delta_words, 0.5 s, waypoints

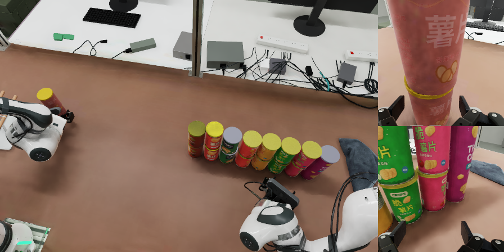R 389 1022 312, 60 47 65, 74 0 -67, 88. L -631 1037 673, -23 47 85, 96 -1 27, 88. Camera 1083, 0 86 50, 100 0 0

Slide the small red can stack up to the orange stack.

R tipaway 0 open 1 L left 2 down 9 away 6 tipaway 0 open 1
